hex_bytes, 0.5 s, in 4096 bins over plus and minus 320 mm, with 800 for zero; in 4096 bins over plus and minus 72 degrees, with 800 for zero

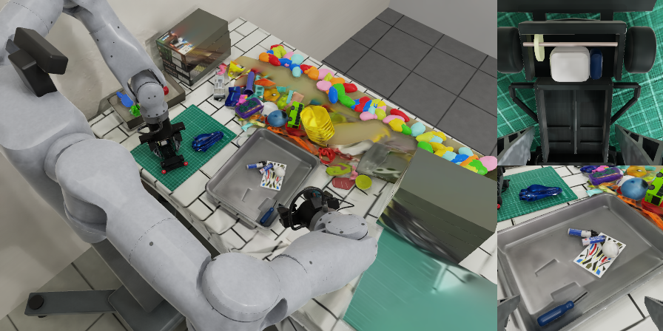R 117 862 488, -29 60 74, 93 1 37, 78. L -255 1026 748, 8 98 -20, 91 1 42, 52. Camera 1050, 0 82 57, 100 0 0

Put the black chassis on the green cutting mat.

8008008008008008000007FE8027FC8008008002BA
